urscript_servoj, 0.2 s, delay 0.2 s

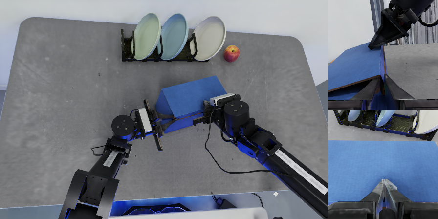R joints 33 95 76 -20 13 11, 424 -66 192, 74 23 -63, 29 -96 -1, 0. L joints -16 108 46 63 57 9, 377 39 171, 29 -96 1, -95 -29 -13, 6. Camera 145 206 860, 35 -18 -92, -5 -98 17
servoj([0.5842, 1.6668, 1.3341, -0.3517, 0.2260, 0.1963]) # right
rq_move(255) # right
servoj([-0.2821, 1.8834, 0.7948, 1.0980, 0.9882, 0.1498]) # left
rq_move(238) # left

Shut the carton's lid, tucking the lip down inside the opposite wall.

servoj([0.5834, 1.6709, 1.2821, -0.3255, 0.2119, 0.1825]) # right
servoj([-0.1634, 1.8150, 0.6868, 1.1158, 1.1025, 0.1691]) # left
rq_move(126) # left
